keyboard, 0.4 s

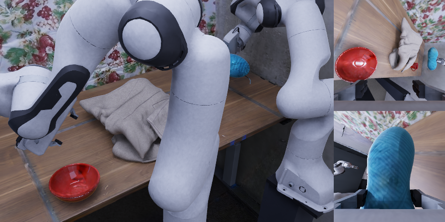R 255 642 1470, -65 57 -50, 20 76 61, 72. L -302 598 832, 45 77 46, 48 -64 60, 78. Camera 856, 0 54 84, 100 0 0

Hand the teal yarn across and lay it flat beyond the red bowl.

R> a25 r21 s30 k2 e3 j1 x41 L> d19 r15 w26 i3 e1 l2 x1
